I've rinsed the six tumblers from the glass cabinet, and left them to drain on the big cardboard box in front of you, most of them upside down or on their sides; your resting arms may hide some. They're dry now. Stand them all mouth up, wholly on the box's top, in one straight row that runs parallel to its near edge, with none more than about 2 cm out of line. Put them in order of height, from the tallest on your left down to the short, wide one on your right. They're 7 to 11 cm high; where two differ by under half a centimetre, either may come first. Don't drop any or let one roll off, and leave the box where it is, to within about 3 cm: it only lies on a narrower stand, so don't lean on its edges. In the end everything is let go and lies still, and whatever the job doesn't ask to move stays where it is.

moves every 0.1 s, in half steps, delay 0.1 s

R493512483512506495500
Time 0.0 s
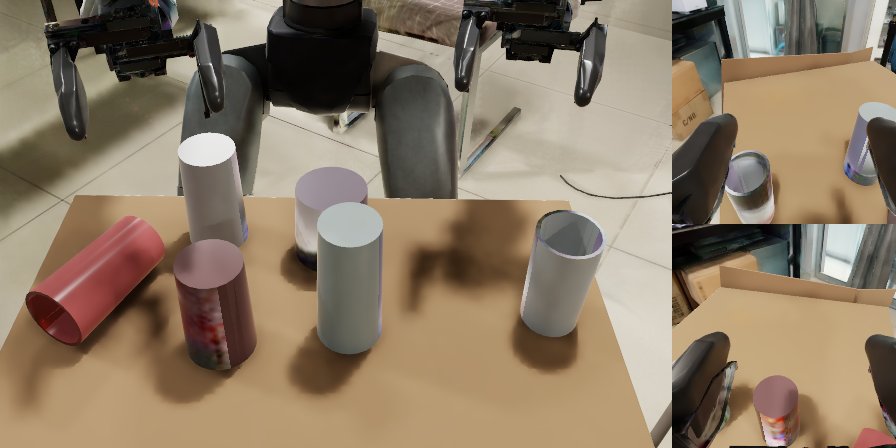C541 R470562347524524406403505477075e454558434 L533565362473514405404506528075e546564452

R486524467527512488500
R474542476537518483500
R466558497542520481500
R464560519541520483500
R468552526541518483500
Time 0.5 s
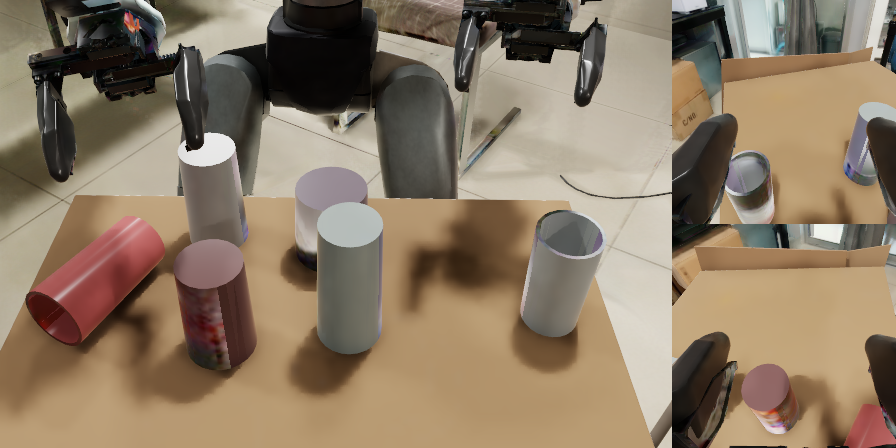C541 R464572345515545412402519493075e455557429 L533565362473514405404506528075e546564452

R470548532539518483500
R472542532538518481500
R475542534538518481500
R475540536538516481500
R479546543540516481500
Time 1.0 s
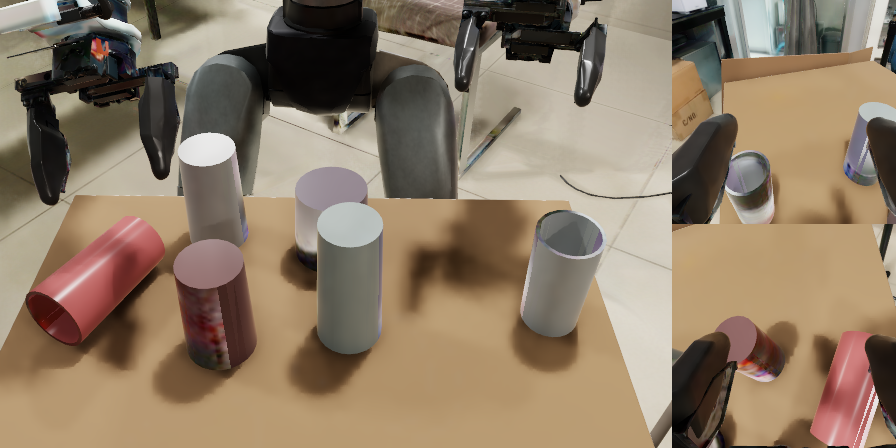C541 R458580351510565425405529512075e457556427 L533565362473513405404506528075e546564452

R481546545540516481500
R492530529525510488500
R496524528523510488500
R500520528523508490500
R500522530525510488500
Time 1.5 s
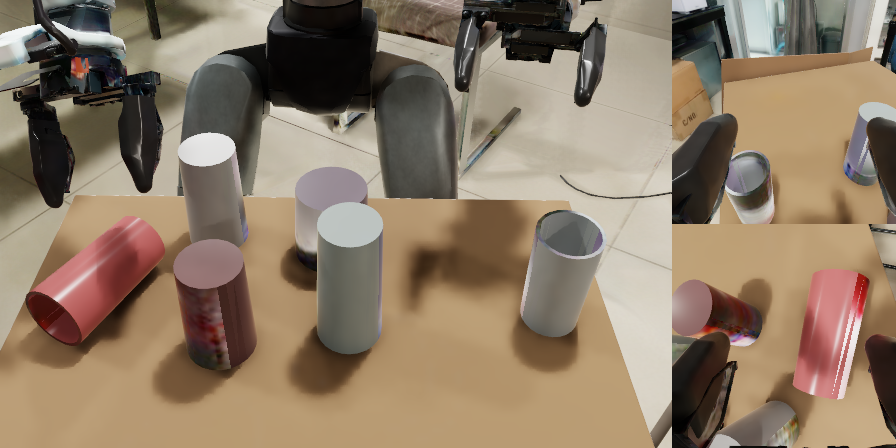C541 R454587358510579439410533529075e458555425 L533565362473513405404505528075e546564452

R500516520515504491500
R503512518513504493500
R505510516511502493500
R505510516513504493500e496498498
R505508514511502493500
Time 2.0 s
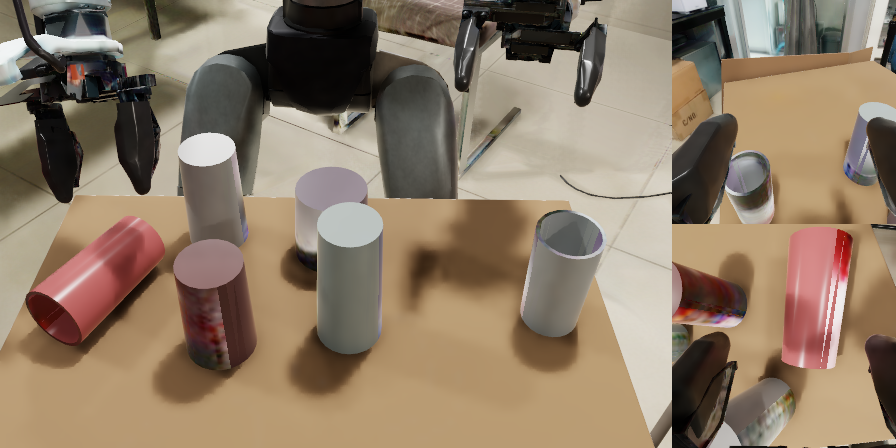C541 R453591363510585448414534538075e459555424 L533565362473513405404505528075e546564452

R509506511509502493500
R505508514511502493500
R505506510508502495500
R508502505504500494500
R508500501
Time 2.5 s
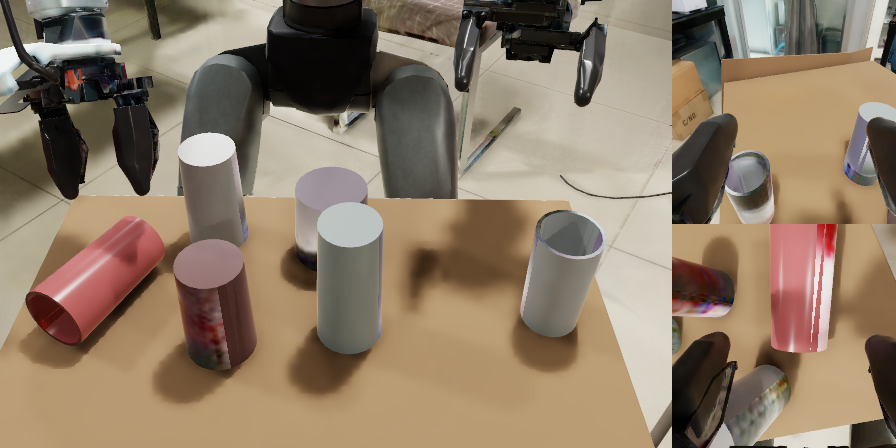C541 R452593366511588453416534543075e459554423 L533565362473513405404505528075e546564452

R508498499
R510496497
R510496497
R508496497
R508496497
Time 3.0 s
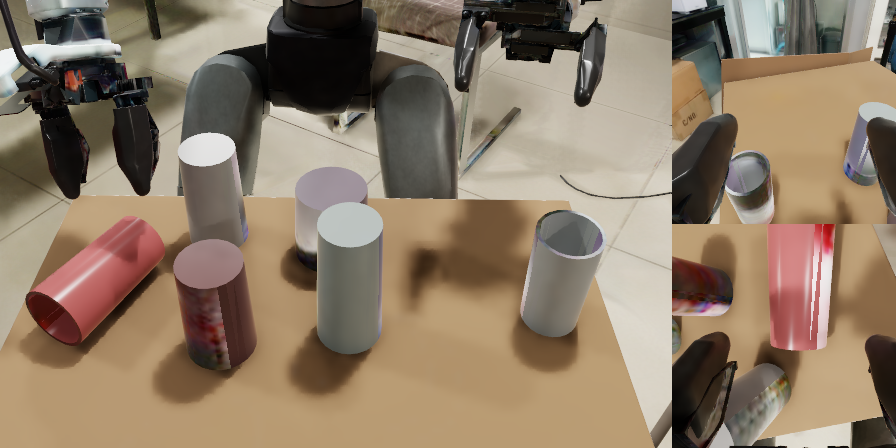C541 R453593366512588453417534543075e459554423 L533565362473513405404505528075e546564452

R504498498
hold
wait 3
R503520492
R505538486502498502500
R501534488
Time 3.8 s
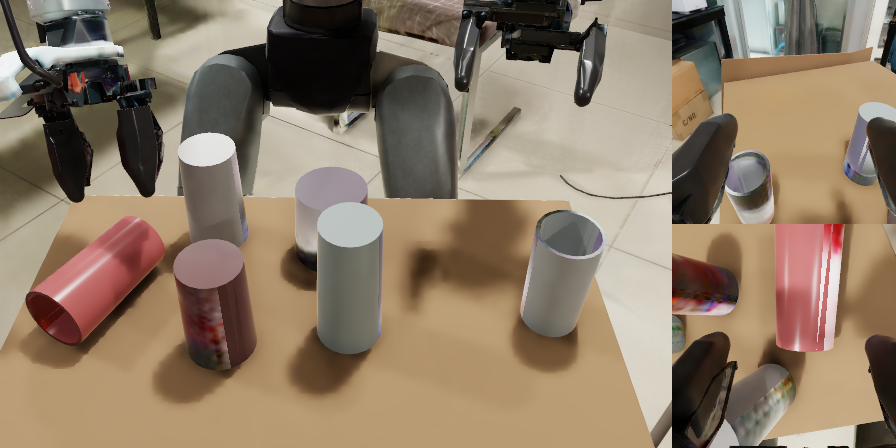C541 R454595364514587453416536542075e459554423 L533565362473513405404505528075e546564452

R499534490
R499532490
R497534490
R496530494
R494518496
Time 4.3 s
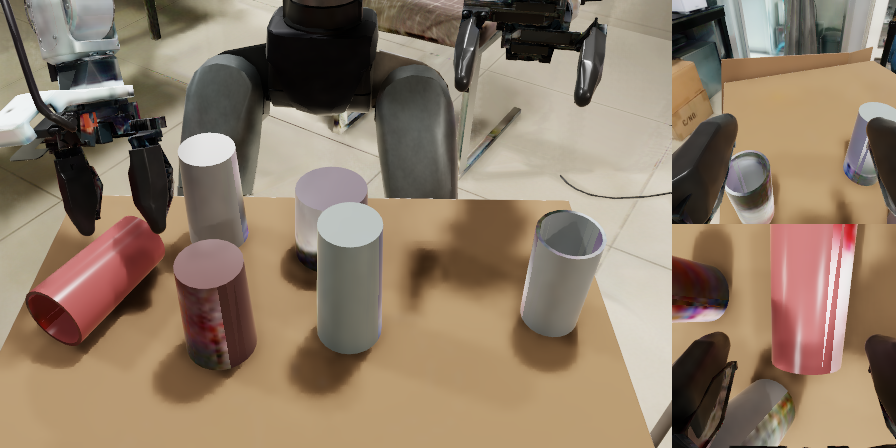C541 R455601362514588454416535542075e457554423 L533565362473513405404505528075e546564452

R494514496
R494514494
R495516492
R495516492
R494514494
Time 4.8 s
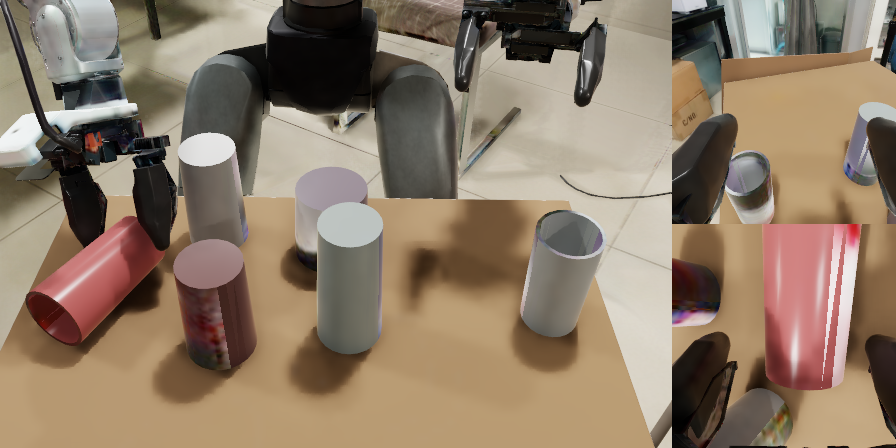C541 R456605361514588454416535542075e456553422 L533565362473513405404505528075e546564452

R494508496
R494504496
R494500496
R494498498
R494498498
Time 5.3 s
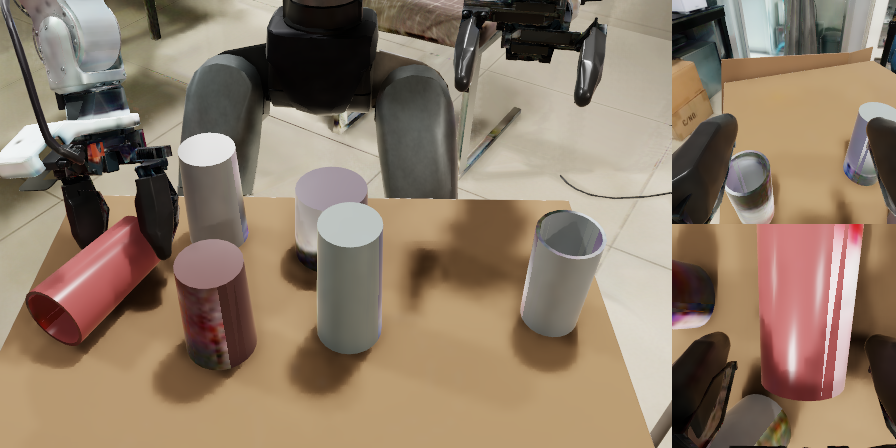C541 R456606361514588454416535542075e456553422 L533565362473513405404505528075e546564452

R494498498
R494498498
R496498498
R498498498
hold
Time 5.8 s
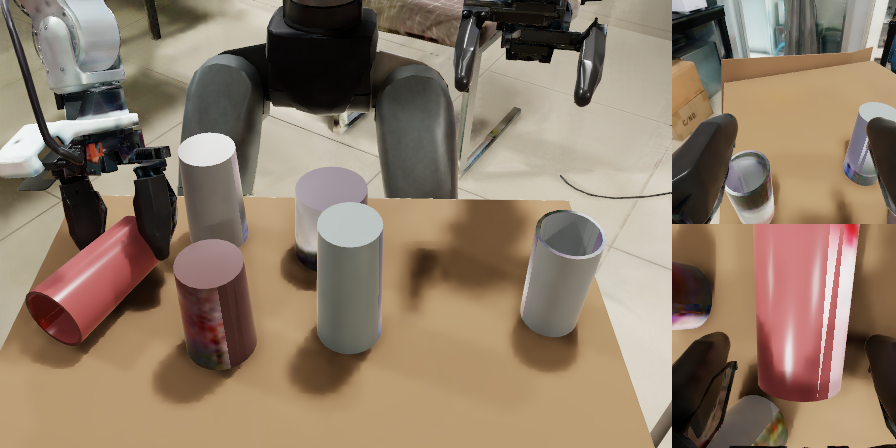C541 R455606361513588454416534542075e456553422 L533565362473513405404505528075e546564452

hold
hold
hold
R500500500500500500460
R500500500500500500460
R500500500500500500460
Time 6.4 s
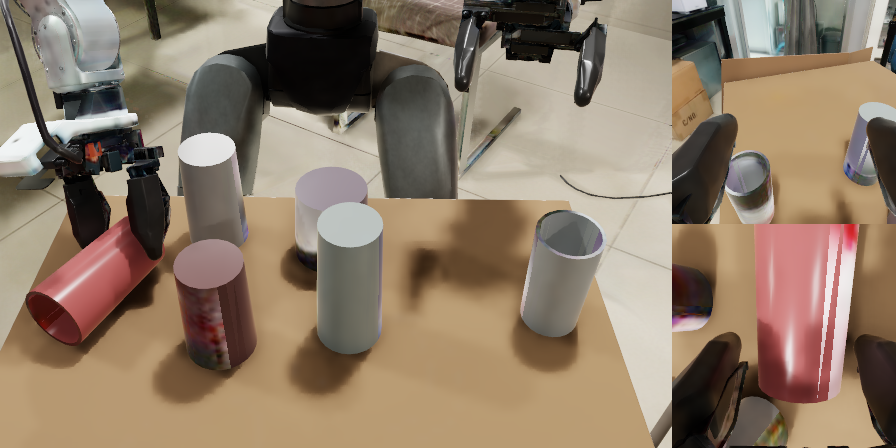C541 R455606360512588454416534542051e456553422 L533565362473513405404505528075e546564452

R500500500500500500460
R500500500500500500460
R500500500500500500460
R502470500498498500490 L494496494506506500500
R502440500 L489494489514510501500
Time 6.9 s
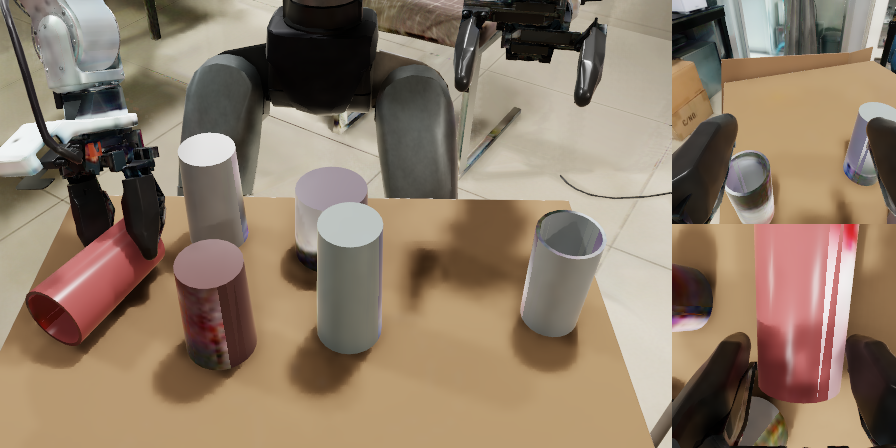C541 R455604361512588454415533541051e456553423 L533565362471515406405505530075e547564450

R500444500496498500490 L491496491514510501500
R502452500486488501490 L493496491516510503500
R506454498476478504490 L491494487516512503500
R516448495467470508490 L489490485520514504500
R529444490463468507490 L489494485522514504500
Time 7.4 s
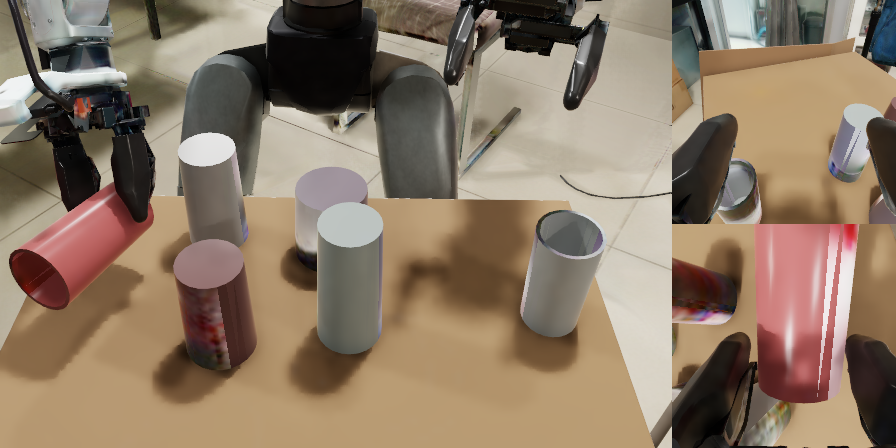C541 R455594361515582444410534527051e455555426 L529562359461524411408499540075e550562442

R539450489463466507490 L491498487524514502500
R543452487463466507490 L491500485524514502500
R547458488463468507490 L491500487524514502500
R549460490463468505490 L489498487524514504500
R549466490463468507490 L487498489524514504500
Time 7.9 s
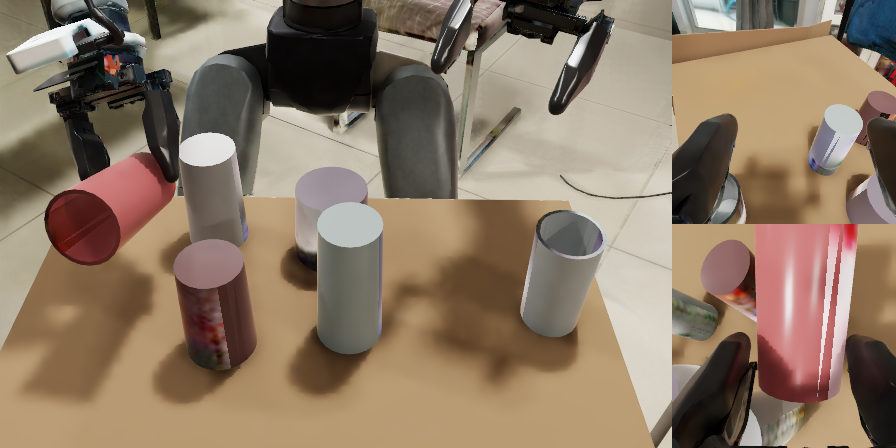C541 R465585359526567431405532495051e451557433 L526560355451536421414491550075e552556432

R545468489463470509490 L485496489524514504500
R547470492463470507490 L487496491524514504500
R547472492463470507490 L486494493524516502500
R547472492461470509490 L486492495524516502500
R547476492463472509490 L484492497524514504500
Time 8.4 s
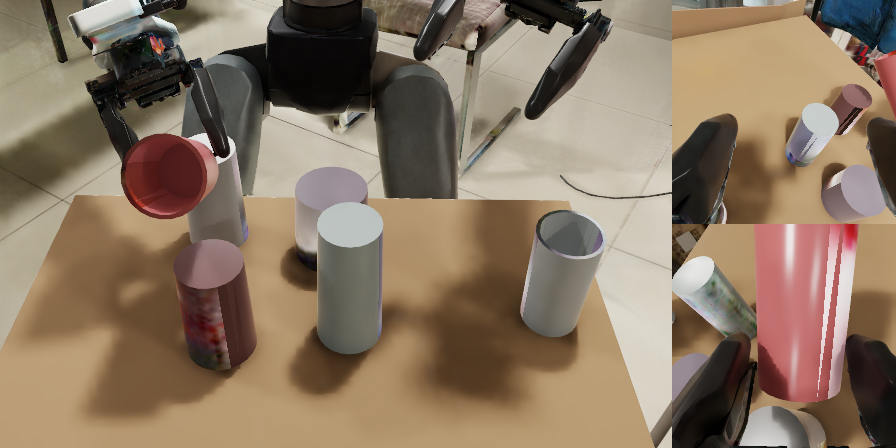C541 R476580358540549423409521466051e448557437 L522558353441547434421481558075e553549423

R545480493463472507490 L484492501524514504500
R543482493465472507490 L484490503524514504500
R540482495465472509490 L485488507522514502500
R540482495465472509490 L485488509522514504500
R543480493463472509490 L487486511522514504500
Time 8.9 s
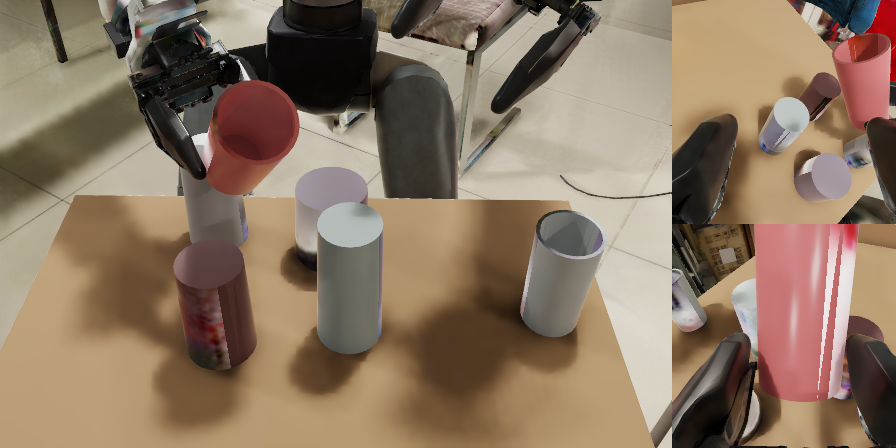C541 R486576357556533424418505442051e448557437 L517555355433555450429470563075e553541416

R543480493463472509490 L487484511522514504500
R539484493467474508490 L487486509522512504500
R535486495471478506490 L489488509518510503500
R526490496476482504490 L494490506516508503500
R514494499486490503490 L498490504508504503500
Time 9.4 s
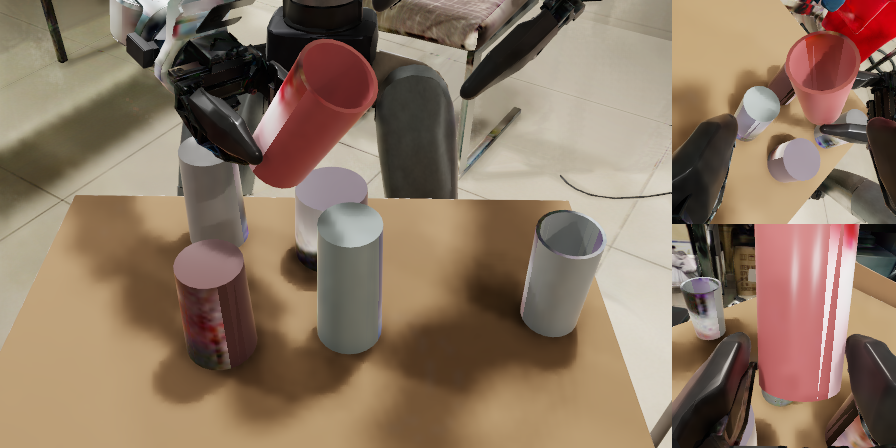C541 R495573357568521430430488429051e449556434 L514554357428559464435461565075e553534412

R510494497488492503490 L500488500506502502500
R510492497488492501490 L498486500506504502500
R510490495486492501490 L498486500506504502500
R510492497488492501490 L500486500506504502500
R512492495488492503490 L498486500506504502500
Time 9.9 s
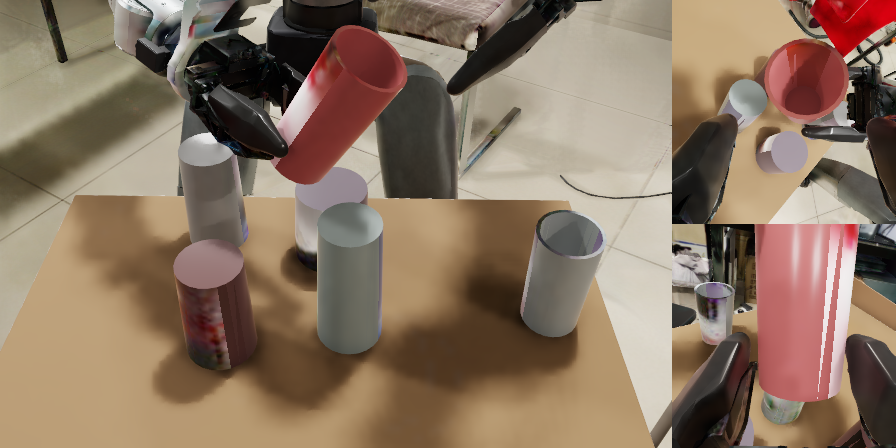C541 R498571357573516434437479425051e450556431 L512553358426561471438457566075e552531411

R510492497490494501490 L498484498
R504496496494498500490 L500486498
R498498498 L500488498
R496496496 L500486496
R496496496 L500486496
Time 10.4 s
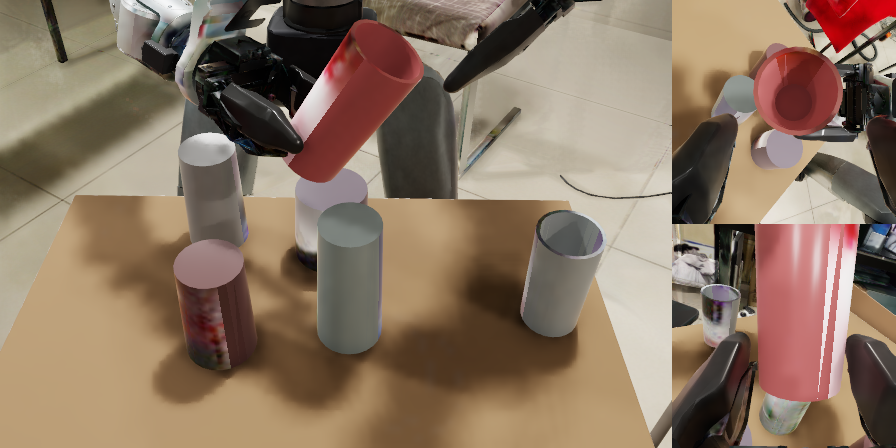C541 R500571357575515435439476424051e451556430 L512553358426562472439456565075e551530410

R496496496 L500486496
R496496496 L500490496
R496496496 L502492496
R496498496 L502496498
hold
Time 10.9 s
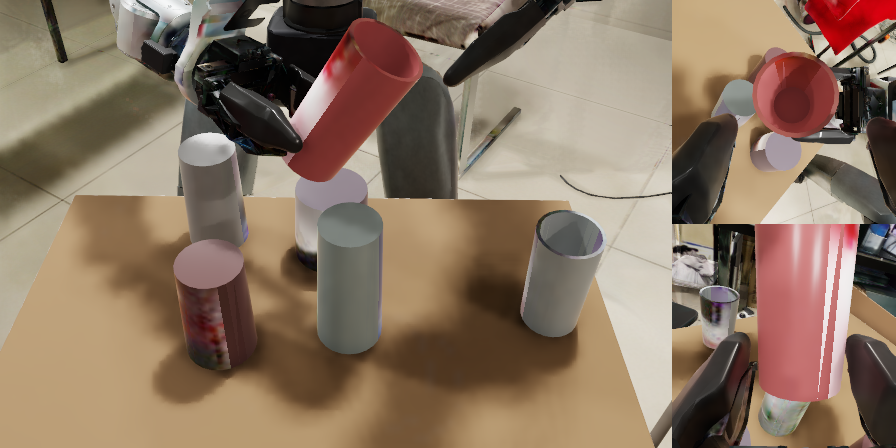C541 R499571356575514435439476425051e451556430 L512551358426561472439455565075e551529410

hold
hold
hold
L486512495502500500500
L477522490
L473530486
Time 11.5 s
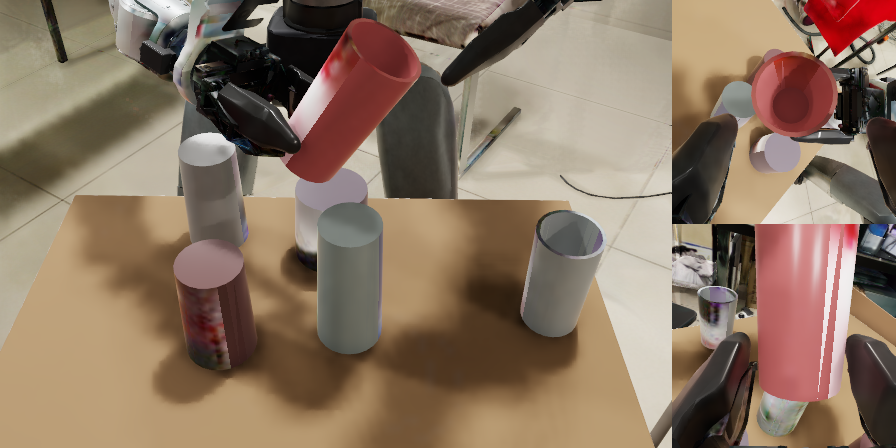C541 R499571356574514435439476425051e451556430 L510553358425560473440454565075e550529409

L479526486502498496500
L483522489
L487518491
L489516491
L488514493
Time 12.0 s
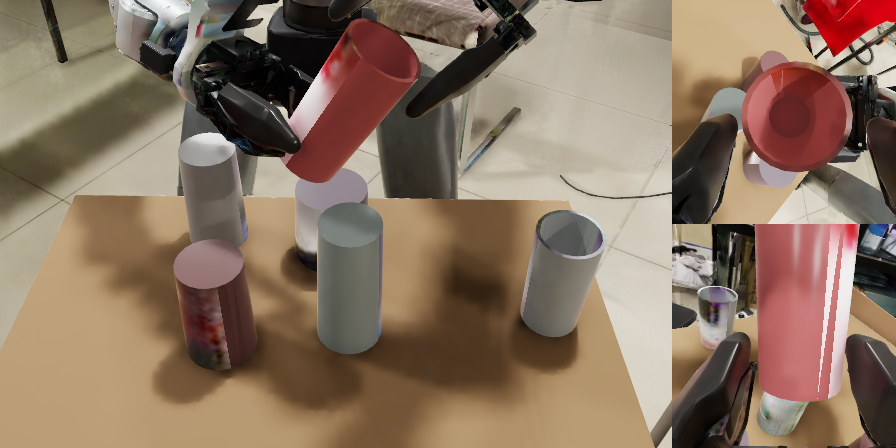C541 R499571356574514435439476425051e451555430 L506557356425560473439453564075e546530408

L488514493
L488516493
L490514495
L494508498
L498504498
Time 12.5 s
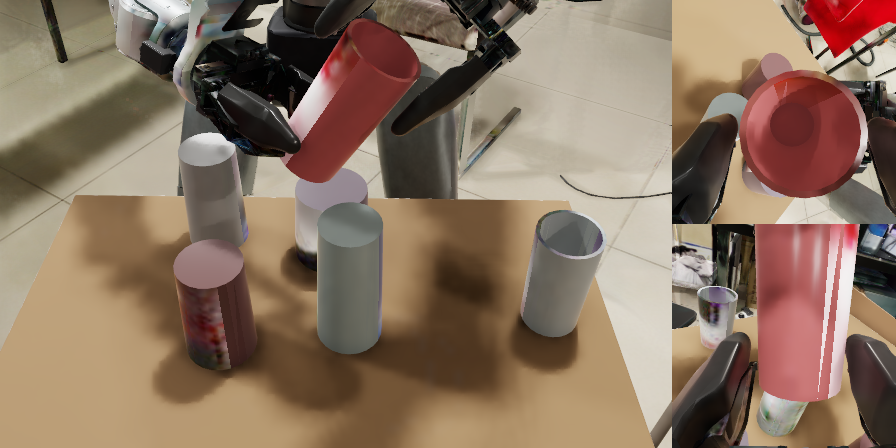C541 R499571356574514435439476425051e451555430 L504559354425561473439453564075e544530408

hold
hold
L498502502
hold
hold
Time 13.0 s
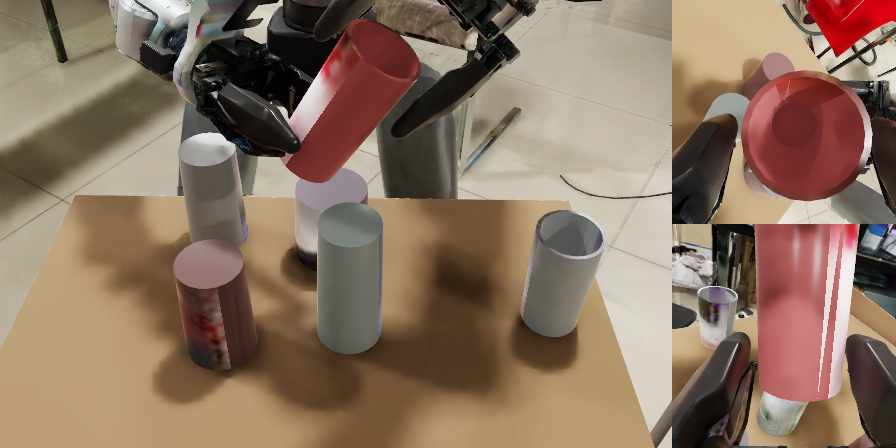C541 R499571356574514435439476425051e451555430 L504559354426561473439454564075e543529408

L500502500502500498460
L500500500502500500460
L500502500502500500460
L500502502502500500460
L500502502500500500460
